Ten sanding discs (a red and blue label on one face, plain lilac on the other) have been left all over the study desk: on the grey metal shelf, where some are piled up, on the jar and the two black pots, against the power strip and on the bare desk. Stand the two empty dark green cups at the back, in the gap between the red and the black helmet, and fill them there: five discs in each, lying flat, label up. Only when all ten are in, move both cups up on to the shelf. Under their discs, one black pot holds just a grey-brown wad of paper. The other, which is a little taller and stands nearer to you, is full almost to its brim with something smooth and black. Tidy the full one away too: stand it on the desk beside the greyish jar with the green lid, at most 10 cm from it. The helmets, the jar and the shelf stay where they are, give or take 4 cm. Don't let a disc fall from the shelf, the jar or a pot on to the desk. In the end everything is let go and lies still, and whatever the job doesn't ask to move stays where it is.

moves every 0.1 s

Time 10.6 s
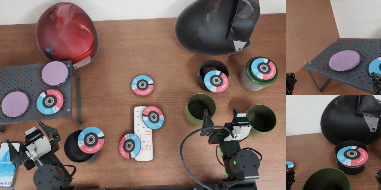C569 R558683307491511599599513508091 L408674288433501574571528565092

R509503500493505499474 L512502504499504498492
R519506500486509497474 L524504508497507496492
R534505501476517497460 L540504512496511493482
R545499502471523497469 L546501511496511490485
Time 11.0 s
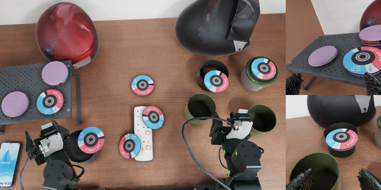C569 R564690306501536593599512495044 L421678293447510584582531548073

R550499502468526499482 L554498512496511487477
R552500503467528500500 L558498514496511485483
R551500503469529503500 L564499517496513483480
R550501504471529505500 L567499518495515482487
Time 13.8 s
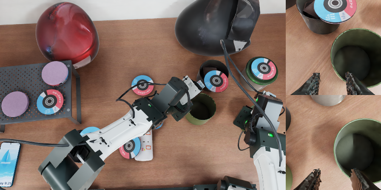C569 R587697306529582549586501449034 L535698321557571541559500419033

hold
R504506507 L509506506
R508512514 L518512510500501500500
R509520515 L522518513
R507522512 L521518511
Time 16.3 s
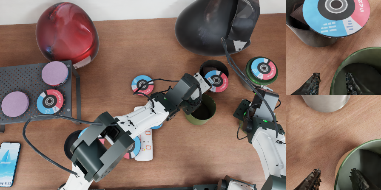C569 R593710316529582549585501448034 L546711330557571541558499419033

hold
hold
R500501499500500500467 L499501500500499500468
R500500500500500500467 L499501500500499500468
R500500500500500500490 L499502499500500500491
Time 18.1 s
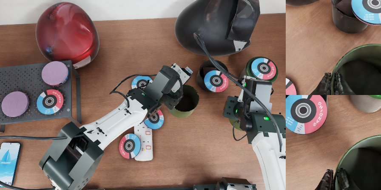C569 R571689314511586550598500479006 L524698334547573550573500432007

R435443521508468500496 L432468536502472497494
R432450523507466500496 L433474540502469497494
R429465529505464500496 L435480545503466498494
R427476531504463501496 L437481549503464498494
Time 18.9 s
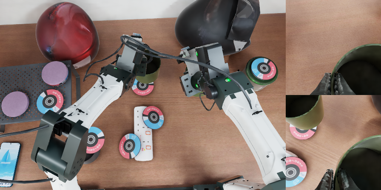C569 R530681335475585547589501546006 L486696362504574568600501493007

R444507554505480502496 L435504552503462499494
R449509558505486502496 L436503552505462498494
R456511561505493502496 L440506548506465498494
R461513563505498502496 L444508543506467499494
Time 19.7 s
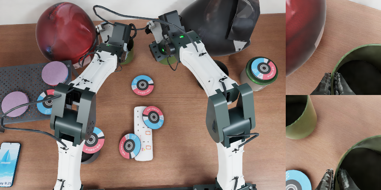C569 R508699375470583546585502552006 L461709382470573561590501543007

R481517542504508501496 L490488509504495500494
R486515527504506501496 L490488508504496500494
R488503515504503501496 L490491506503497500494
R489492511505502501496 L491492505503497500494
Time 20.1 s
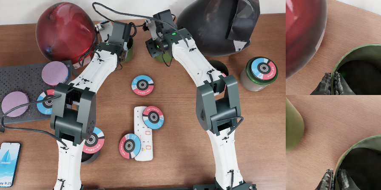C569 R506708382473584547588502548006 L460708383469572562590501544007

R489487509505501501496 L492492505502497500494
R489487508505501501496 L494493504
R489487508505501501496 L497495503
R489489507504501500496
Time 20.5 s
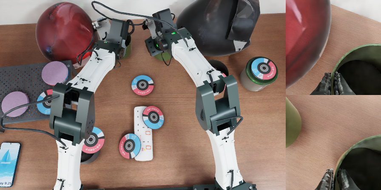C569 R505706383473583549588502547006 L459705384468571563589499546007

R491492505503500500496
R496496502
R501501501
R502502501
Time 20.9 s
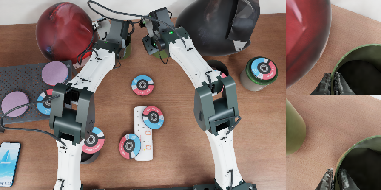C569 R503704384472582550588501547006 L459705384468571562589500546007

hold
hold
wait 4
R501504500 L500505499
R501507500 L500508499
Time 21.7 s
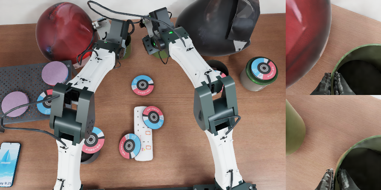C569 R503705384473582551588501547006 L459705384468571562589500546007

R501510500 L500511499
R501510499 L500511498
R502514497 L499514497
R502518496 L499515496
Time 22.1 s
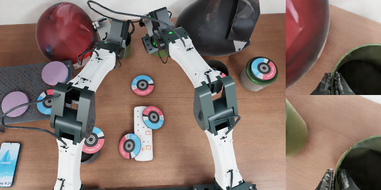C569 R503704386472580552588500547006 L459706385468570563589499546007

R503521496 L499517496
R503521494497500499496 L499517494
R503518494497500499496 L498515494
R503514494 L498513494
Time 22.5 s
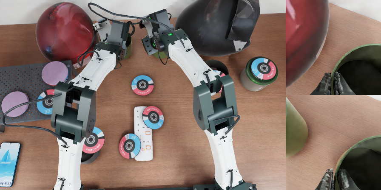C569 R503707386472581552588500547006 L459708386468570563589499546007

R503512495 L499511494
R503512495 L499510494
R503512495 L499511494
R502509496 L499507496
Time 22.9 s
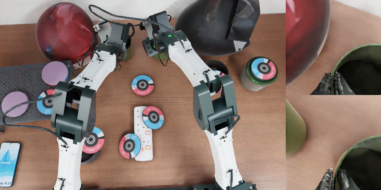C569 R503709385472582551588500547006 L459710384468571562589500546007

R501504498 L500503498
hold
hold
hold
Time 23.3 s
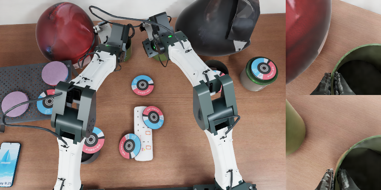C569 R503710384473582550588501547006 L459711384468571562589500546007

hold
hold
R500499500500500500520 L500500500501500500518
R500499500500500500520 L500500500501500500518
R500499500500500500513 L500500499500500500513
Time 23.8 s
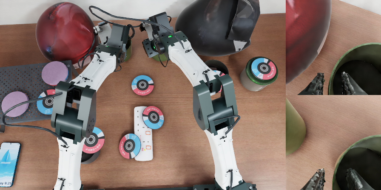C569 R503710384473582550588501547025 L459711384468571562589499546024

hold
L500498500
L500498500
L500488500
L500479499
L503466499
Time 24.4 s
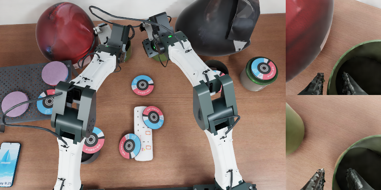C569 R503710384473582550588501547025 L458712382467573559588503546024

L507452501503501499500
L510442500506501498500
L513435499508501497500
L518438484505502495521
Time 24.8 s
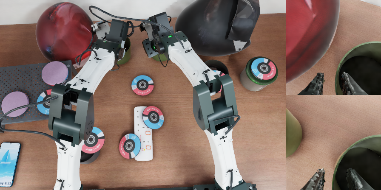C569 R503710384473582550588501547025 L457705379466576556588506547029

L526445471501502493521
R500490500 L533451451496504490538
R500482500 L537459436491505488529
R499469502 L520463430487507486530
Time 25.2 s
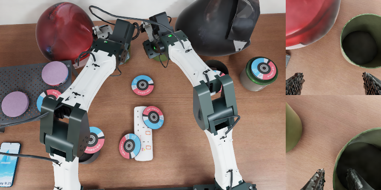C569 R504710382474584547588501547025 L464693361471583548590507543077

R498458504504500502500 L504463431485508485517
R500454501504500502500 L480464437484510485509
R502450497505500502500 L462467446484512486500
R503454489505496503516 L448473453484516488500
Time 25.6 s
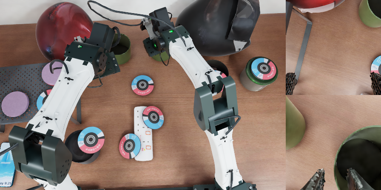C569 R505704381475586545588501547029 L453683340483594530592505538091

R504457481506492503516 L445478456483520489500
R505473458503483503540 L444483460483524490500
R505489442499476502533 L443485466485527490500
R505498429497470501533 L446485475489527491500
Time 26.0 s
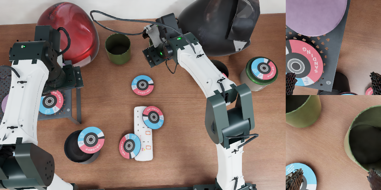C569 R507701366468586539580503559077 L429680323493600507597505526091

R503499427498466502518 L449487481491527492500
R500497424499464502510 L467500490494523494500
R498497424499463503500 L482512498497519495500
R499498423499462502500 L498510502499514496500
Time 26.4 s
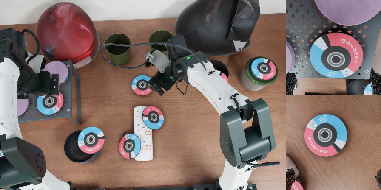C569 R510705341459589520557508582091 L416679318497600500600503509091

R499500422499462502500 L503506502500509496500
R498503427500464502500 L504504502500506496500
R494506430500465502500 L505504502500504496500
R489509449501473503500 L505504502500503496500
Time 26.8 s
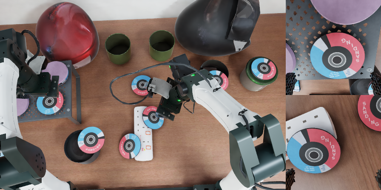C569 R512709318458591501529512595091 L416680318497600500600503504091

R487511467502481503500 L505504502500502496500
R489505484502489504500 L504503502500502497500
R491499491502494503500 L502502501
R493496494501496503500
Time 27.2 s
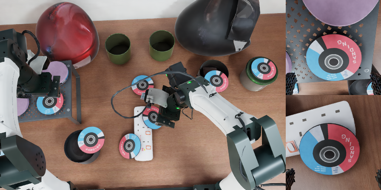C569 R511712313457590498519511597091 L417681319500600500600500502091

R494496494501496503500
R495496494501497503500
R495496494501497503500
R495495495501498503500
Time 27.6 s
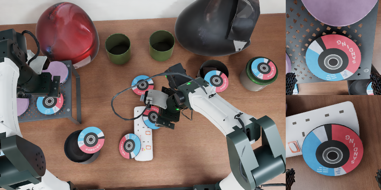C569 R510712312456590497517512598091 L417681319500600500600500502091

R496494498501498502500
R497496499
R499498500
hold
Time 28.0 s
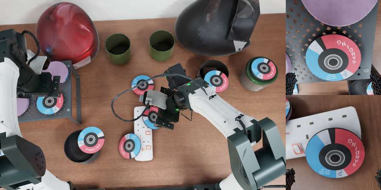C569 R509711312455589497515511598091 L417681319500600500600500502091

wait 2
R488503502 L501510510
R477507503 L502518519
R472509505 L503522521
R481511506499503499500 L504514514
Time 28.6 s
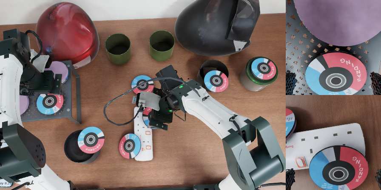C569 R502711311453588497512510599091 L416688323501600498600499502091

R489516506498504498500 L505509509
R492519506499504497500 L505508506
R493522505498504497500 L505511503
R495521504498503496500 L506511500
